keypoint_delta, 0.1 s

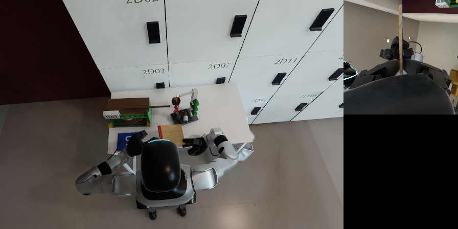R 33 972 346, -85 -53 -1, -53 85 5, 4, tips -13 81 123, -13 94 122, -50 44 58. L -93 881 319, 75 48 46, 55 -83 -3, 32, tips 10 64 124, 12 104 130, 46 41 54. Camera 1085, -2 89 46, 100 2 0

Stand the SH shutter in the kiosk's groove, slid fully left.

R498496506501498496505489496i500500500 L503500499499501496505494497t500500500i500500500
